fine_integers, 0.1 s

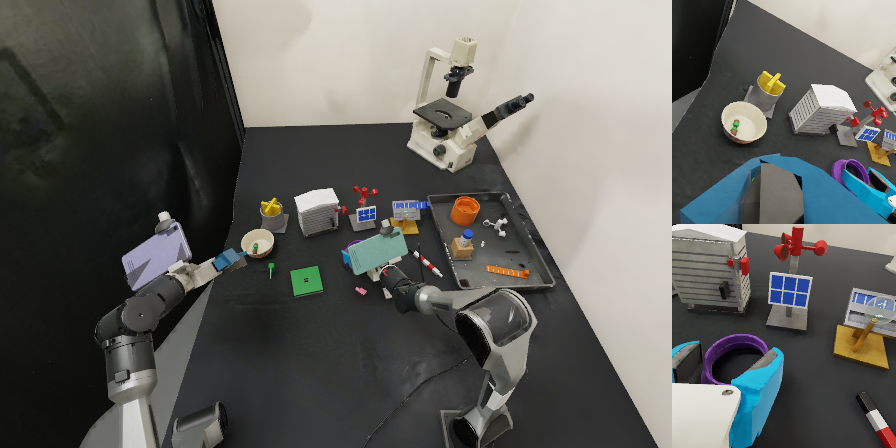R 483 -70 46, 81 33 -49, 38 -93 -1, 86. L 330 258 270, 87 -16 -47, 8 -88 46, 33. Camera -112 -6 858, 66 1 -75, 1 -100 -1
48310,-6993,4581,-25047,-4824,-14633,8584,32956,25828,27024,23738,4385,13613,3281

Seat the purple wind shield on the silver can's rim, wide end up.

48206,-7209,6160,-25119,-4874,-14594,7038,33049,26002,26892,23742,4452,13521,3348
